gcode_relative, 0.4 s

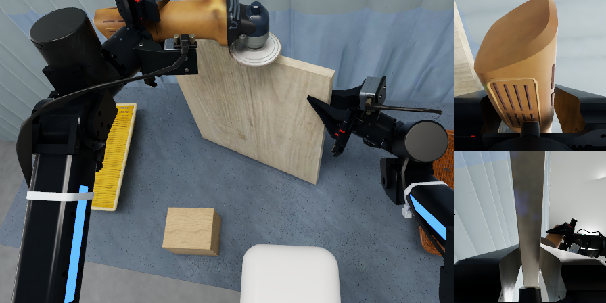R 497 -71 368, 42 87 26, -90 42 7, 17. L 546 158 544, 90 -40 -18, 12 -17 98, 47. Camera 139 -18 881, 43 18 -88, 6 -98 -17

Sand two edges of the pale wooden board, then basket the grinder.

T1 G91 G1 X10.3 Y0.2 Z14.8 A-2.2 B7.1 C-5.4 S0.0
T2 G91 G1 X0.1 Y104.2 Z-38.8 A-6.6 B6.5 C13.6 S1.2
